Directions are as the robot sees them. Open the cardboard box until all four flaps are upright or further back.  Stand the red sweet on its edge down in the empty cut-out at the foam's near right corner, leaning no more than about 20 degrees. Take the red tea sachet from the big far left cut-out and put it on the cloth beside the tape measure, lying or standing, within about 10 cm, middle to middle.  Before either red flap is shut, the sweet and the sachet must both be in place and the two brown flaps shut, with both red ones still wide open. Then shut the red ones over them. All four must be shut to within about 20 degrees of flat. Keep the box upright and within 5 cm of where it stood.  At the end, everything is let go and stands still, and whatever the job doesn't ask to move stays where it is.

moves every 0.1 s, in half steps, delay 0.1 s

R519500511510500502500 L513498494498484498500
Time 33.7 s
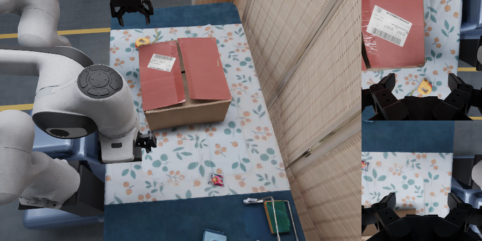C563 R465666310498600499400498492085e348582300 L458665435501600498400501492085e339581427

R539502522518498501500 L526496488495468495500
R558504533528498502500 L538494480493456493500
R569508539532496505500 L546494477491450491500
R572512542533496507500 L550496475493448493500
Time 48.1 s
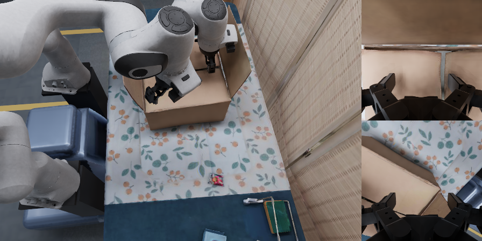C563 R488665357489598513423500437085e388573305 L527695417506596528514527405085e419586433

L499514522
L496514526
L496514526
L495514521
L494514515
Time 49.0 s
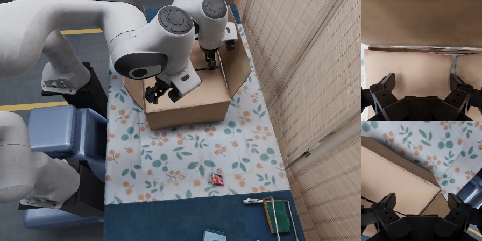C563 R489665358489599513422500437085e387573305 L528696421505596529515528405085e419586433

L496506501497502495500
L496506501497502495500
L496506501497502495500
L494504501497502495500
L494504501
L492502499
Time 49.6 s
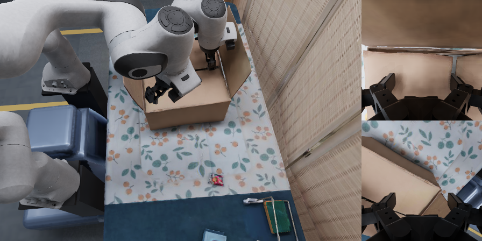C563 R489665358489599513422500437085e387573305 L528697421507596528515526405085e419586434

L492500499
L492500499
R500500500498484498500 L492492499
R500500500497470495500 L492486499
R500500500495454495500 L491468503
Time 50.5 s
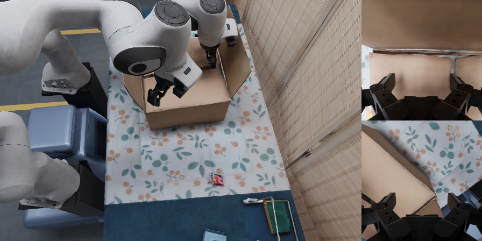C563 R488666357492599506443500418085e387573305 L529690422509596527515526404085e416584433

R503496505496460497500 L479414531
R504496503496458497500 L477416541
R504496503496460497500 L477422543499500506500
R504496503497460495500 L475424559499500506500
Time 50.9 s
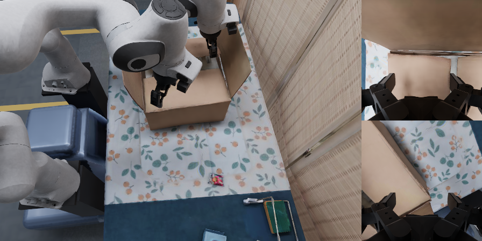C563 R488666357493600502459499409085e387573305 L529679425511596528515526405085e410581432

R505494505497460495500 L473424569499498508500
R506494503497460495500 L471428568499498508500
R504496503497458495500 L473434573497500506500
R504498503497458495500 L473440573497500506500
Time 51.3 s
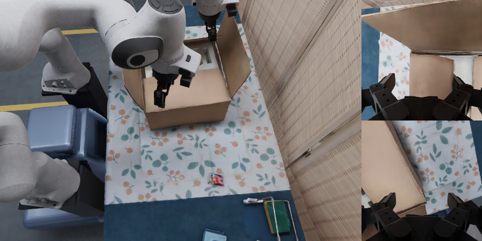C563 R489665357496600499475498403085e387573305 L527669437510595529515527405085e405579432

R502498502497458495500 L470444574495500505500
R500500502497458495500 L469458580495500505500
R498500502497458495500 L469468582495500505500
R498500500497458495500 L469476580495500505500
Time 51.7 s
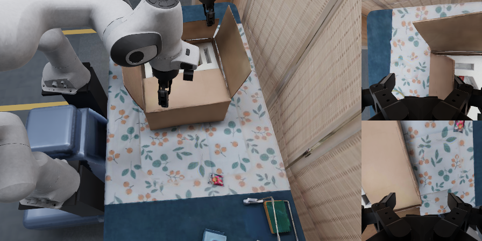C563 R489665357499600496493496400085e387573305 L525663450509595529515528405085e402578432

R515508523494468497500 L469492580495500503500
R533516546492476499500 L470502578495500503500
R547524562490482500500 L470508574494502501500
R561534576488486502500 L473520569494502501500
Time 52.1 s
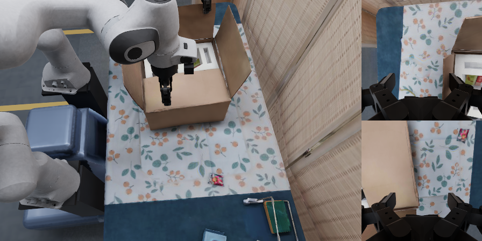C563 R490666359502600493504493400085e388573306 L522663463507595530515528405085e401577434

R570540584487490504500 L476530565494502499500
R574542584487494504500 L479534559494502499500
R572548586487496504500 L484544554494502499500
R568552585487496504500 L486552548494502499500
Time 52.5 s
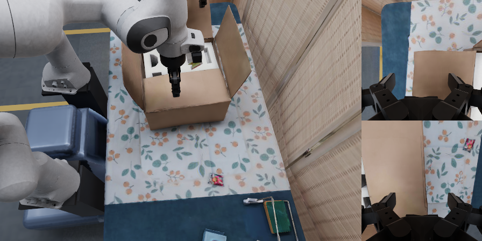C563 R498671371503599488510488401085e399575314 L519667476507595529515528405085e401578437

R562552584487496504500 L491556545494502499500
R556556582487496504500 L483524505486502496475
R551560579485496504500 L477492468479504493475
R544560572485498504500 L471464441473504490478
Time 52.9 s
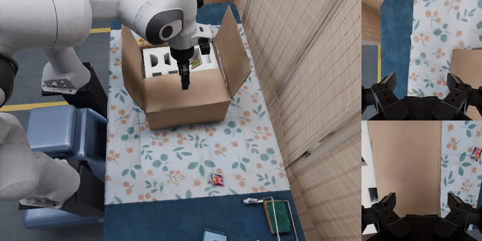C563 R503678381504599484512484402085e409579321 L517673481507596526516525404077e401578438

R534546554487498504500 L470458445479504491487
R527542545489500504500 L472464461487502494500
R523536536490500502500 L475480476492502497500
R519532531490500502500 L480492483
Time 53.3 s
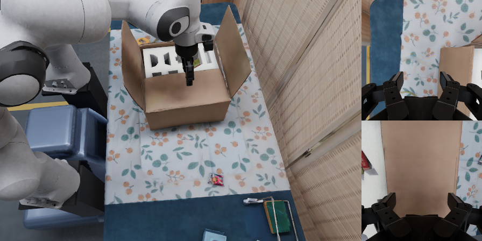C563 R507686389505598480514480403085e418584328 L516668476511598518515516403060e397576436

R516530529490500502500 L484498485
R514528524491500503500 L486500486
R513524520491500505500 L488498488
R513522518491500505500 L489496490
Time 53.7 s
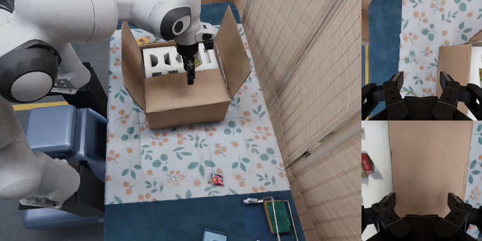C563 R508689393505597478515478404085e420586331 L515669475511598517515515402060e396576435

R514520516491500503500 L491494493
R513520518491502503500 L491494493
R512520516491502503500 L493494493
R510516512493502503500 L493494493
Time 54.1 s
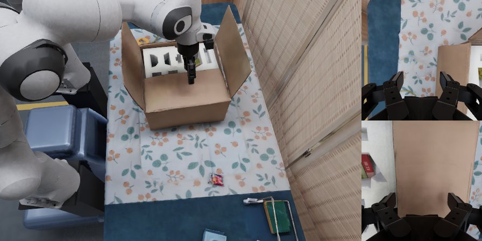C563 R508691394505597477515477404085e422588332 L514669475511598516515514402060e396576435

R509512507493502503500 L495496493
R509508505493500503500 L495498493
R508504503493500503500 L495498493
R508504503493500503500 L495498493
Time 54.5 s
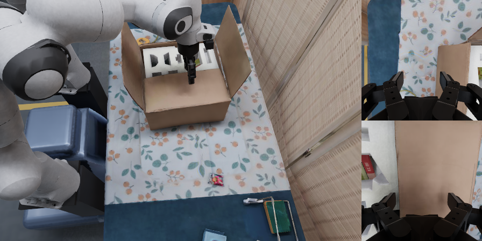C563 R508692395505597477515476404085e423588333 L514669475511598516515514402060e396576435

R508506503493502503500 L495498493
R508506503493502503500 L495498495
R508506503493502503500 L496498497
R508506503493500503500
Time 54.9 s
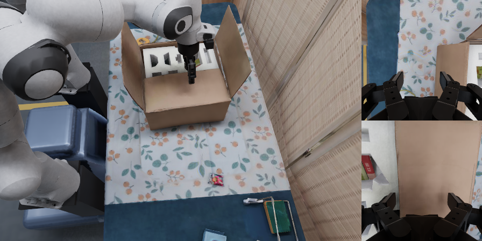C563 R508692395505597477515476404085e423588333 L514668474511598515515514402060e395576434

R508506503493500503500
R507506505
R506506503
R506504503
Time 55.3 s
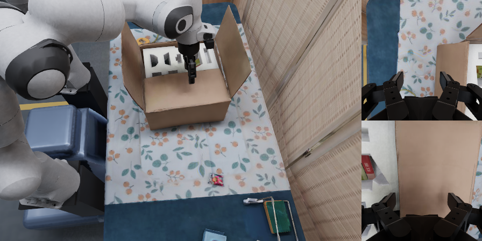C563 R509692395505597475515475404085e423589334 L513668474511598515515514402060e395576434

R506504503
R506502501
R504502501
R504502501
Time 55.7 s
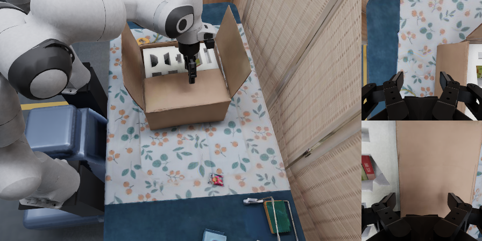C563 R509693396504597475515474405085e424590334 L513668474511598515515514402060e395576434

R504502501
hold
hold
hold
R502512500
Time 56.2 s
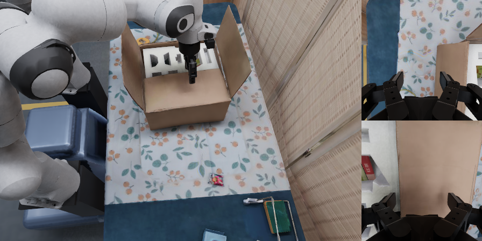C563 R509693396504597474515474405085e424590335 L513668474511598515515514402060e395576434

R502524502
R502524500
R505526497
R507522493
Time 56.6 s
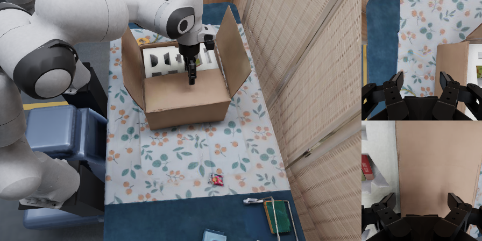C563 R508696395503596473515473405085e425591335 L513668474511598515515514402060e395576434

R507520491
R508514489
R506510485
R505506483
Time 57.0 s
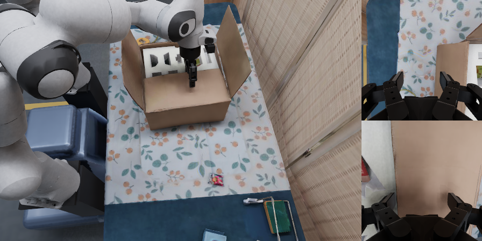C563 R509697394503596472515472405085e426592336 L513668474511598515515514402060e395576434

R503506478
R501504482
R498504486
R498504486
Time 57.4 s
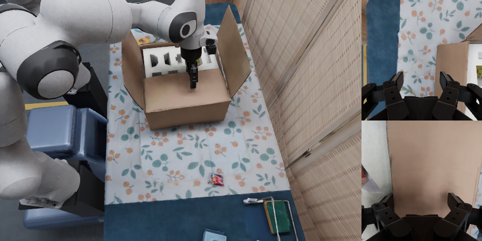C563 R510698393503596472514472405085e426591335 L513668474511598515515514402060e395576434

R498504486
R498504486
R498504486
R496504487
R496502489
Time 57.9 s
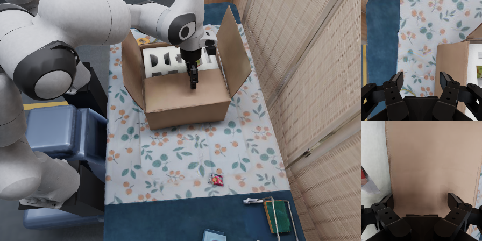C563 R510698393504596474514474405085e426591335 L513668474511598515515514402060e395576434

R496502489
R496502489
R496502489
R496502489
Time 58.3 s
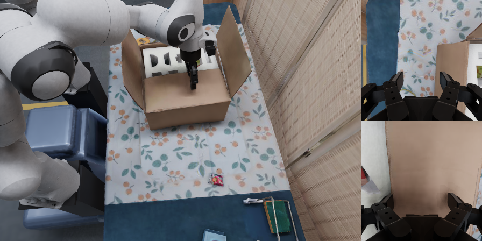C563 R511698393505597475515474404085e425590334 L513668474511598515515514402060e395576434

R496494489
R496486487
R496468485
R497452483
R498424475
R497404469
R496420471497502506500
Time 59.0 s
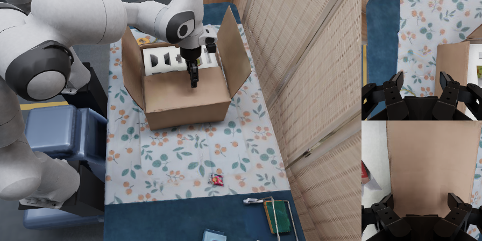C563 R511691392507597475515474405085e423588332 L514668474511598515515514402060e395576434

R498418461497502508500
R499422455499502508500
R499430455498502510500
R501430443498502510500
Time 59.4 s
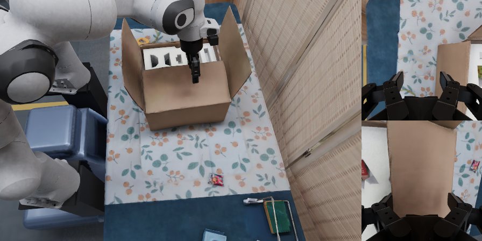C563 R512680386507596474515473405085e419584328 L514668474511598515515514402060e395576434

R499430443501502508500
R498430449501502506500
R494434444503500507500 L498500484498500500488
R491442438503500507500 L499502467498500498488
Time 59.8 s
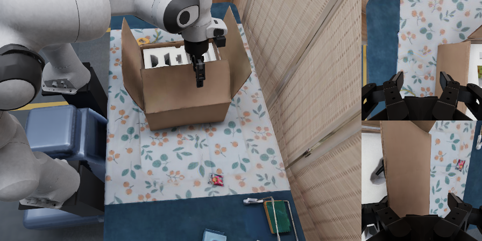C563 R515671375507596473514472405085e416582324 L514668474511598515515513402056e395576434

R492448432505500507500 L497504453496500497492
R491460426505500507500 L494506444496502497488
R492470424505500507500 L491508442496500497488
R491476426505500507500 L485508443496500497490
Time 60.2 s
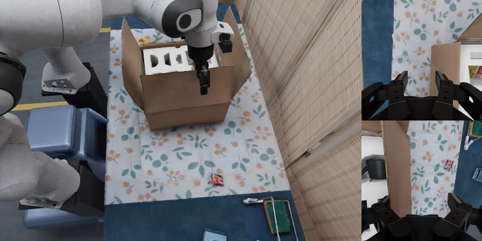C563 R517665362506596472514471405085e412579319 L515669467512599512513510401037e395576434

R493490426505500507500 L483508443497498495487
R497500429505498505500 L481508442497498495488
R501510429508498503500 L481508442497498493492
R503522432508498501500 L479510442497498493488
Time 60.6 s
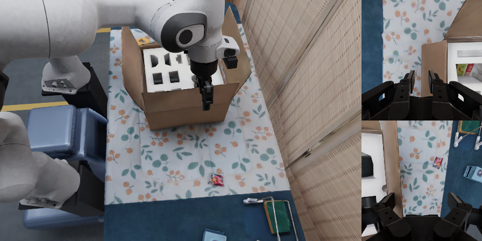C563 R518665347504596472514471405085e409577315 L515670459513599508511507401024e394575432

R504530434506498501500 L478510444499498494488
R504536438506498501500 L478512446499496494488
R505546444 L478514444499496494484
R506554448 L478516444497498493488
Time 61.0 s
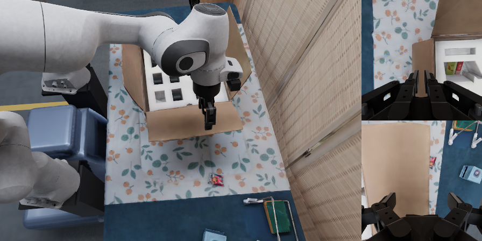C563 R519670336503596473514472405085e408577312 L515672452514599506510504401010e393575431

R507554457 L478516446497498493492
R516542450506504499495 L478518448497498493500
R529530444508510499495 L478520448497498493500
R537520441510512498500 L477520452499496494500
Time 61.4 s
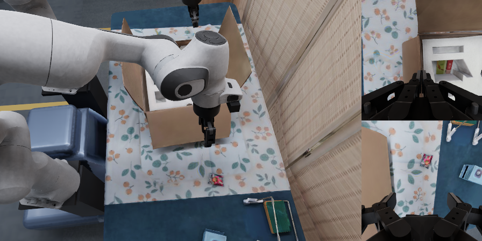C563 R519679324503597474512474404080e409577310 L514675443515599502509500400002e393575429

R545528444514514498494 L477522450499496494499
R546540450516516500494 L477524450497496493499
R545544460516516500500 L477524452497498493499
R547558469516516500495 L477528454497498493499
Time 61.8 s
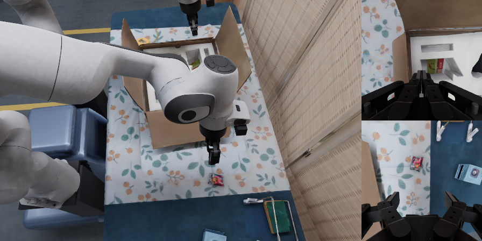C563 R523683313502597478505478403074e412578309 L514678437516599499509498400002e392575428

R550566475516518500495 L474530456497498493499
R549568481516516500500 L476530458499498494499
R550576488516518500495 L476534460499498496499
R554580494516518498495 L478538458497498495499
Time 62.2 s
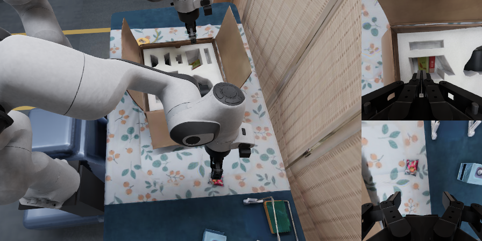C563 R527694305500599484495484401068e419581308 L512683429518598497507495400002e392575427

R553578500516516498500 L480538460497496495499
R553582508516518498495 L481544463497496493499
R552584514516518500495 L481546465497498493499
R550580518514516500500 L483546467495498495499
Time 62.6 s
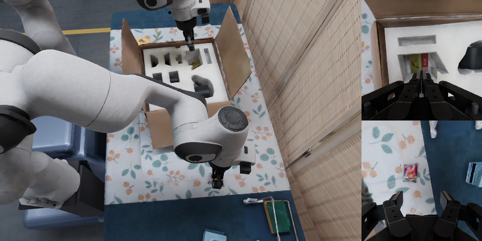C563 R529705303500599490487490401060e426584308 L511687425519598495507493400002e393575427

R546558519512512500500 L484536475
R543550525512510498500 L488522484
R542542527512510498500 L491512493
R540536528510510498500 L493506495
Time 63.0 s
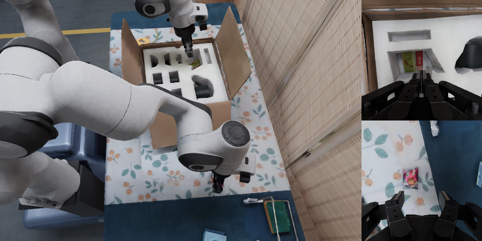C563 R531716302499600494480494402058e433588308 L510692422519598492507491401002e394575427

R538534528510508500500 L491506495
R536530528510508500500 L491506495
R536526530510508500500 L491506495
R534524528509508497500 L491506495
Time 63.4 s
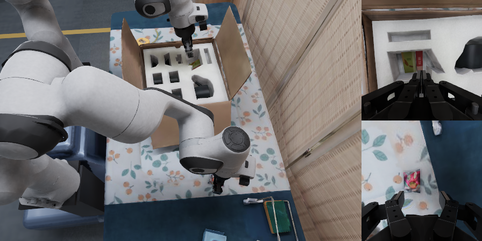C563 R532720303499600496477496403058e435591308 L510692422520598492507491401002e394575427

R534522528509508497500 L491506495
R534522528508508499500 L490504496
R532520527508506499500 L492502499
R532514527508506499500 L493498503
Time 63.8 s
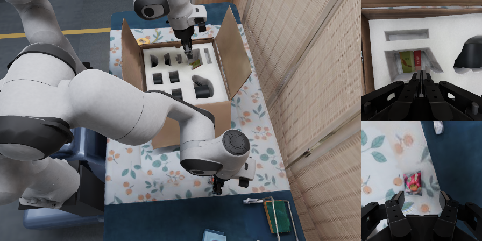C563 R533723303499600497476497403058e437592308 L509693420520598492507491401002e394575427

R532510527506506499500 L495496505
R530506527506504499500 L497494506
R530504527506504499500 L497494506
R530504527506504499500 L497494506
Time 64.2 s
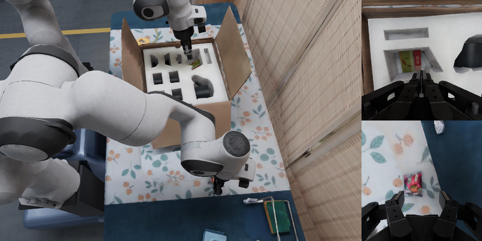C563 R533724303499600497475497403058e438592308 L509693420521598492507491401002e394575427

R530504527506504499500 L497494506
R531504525506504499500 L497494506
R529504525506504499500 L495494503
R529504525506504499500 L496496501
R529504525506504499500 L496496501
R528504527506504499500 L496498499
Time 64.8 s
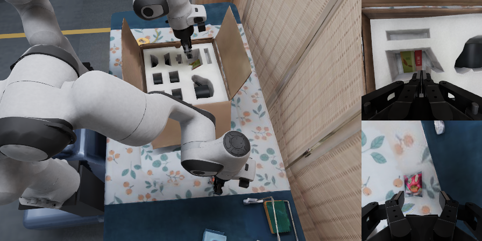C563 R533723303499600497475497403058e438593308 L509692421521597492507491401002e394575427

R528504527506504499500
R525504522506504499500
R522504518
R520502515
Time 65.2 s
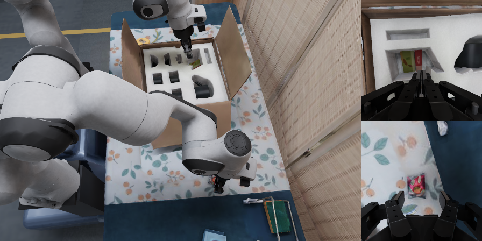C563 R534724304499600498475498403058e438593308 L509692421521597492507491401002e394575427

R520502515
R520500515
R520502517
R518502517
R518502517
R518502517
R518502517
R518500515
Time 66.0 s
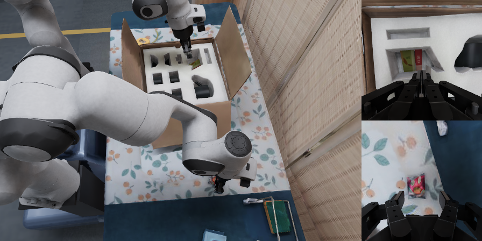C563 R535724305500600499474499403058e439593308 L509692421521597493508491401002e393575427

R516502513
R511502508
R507502505
R505500505
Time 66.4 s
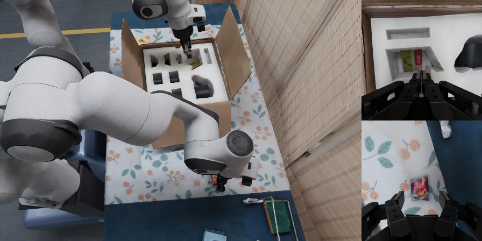C563 R536724306500600500474500403058e439594308 L509692421521597493508491401002e393575427

R503498505
R503498505
R503498505 L521514505488502498514
R503498505 L541526508476502498510
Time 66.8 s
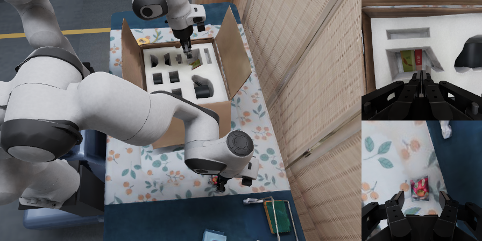C563 R536724306500600500474500403058e440594308 L509692421521597492508491401003e394575427

R503498505 L541526508478504499507
R504500503 L548538505480506497500
R502500502 L549544499484506498500
L543536495488506498500
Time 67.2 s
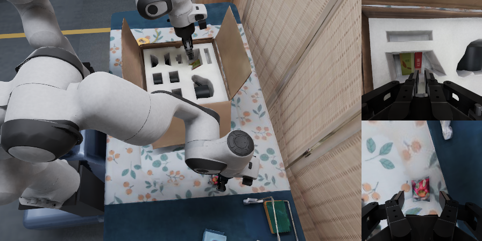C563 R537724306501600500474500404058e440594308 L511696422522596483508481402011e398576429

L537536496492504499500
L535534495494504497500
L531532497496504497500
L529524496496504497500
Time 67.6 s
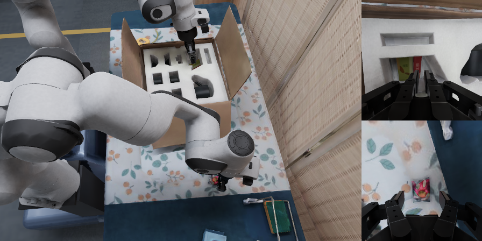C563 R537724306500600500474500404058e440594308 L513701422521596481508479403011e402578431

L527522494496504497500
L527520494496506497500
L527522494496506497500
L527524494498506498500
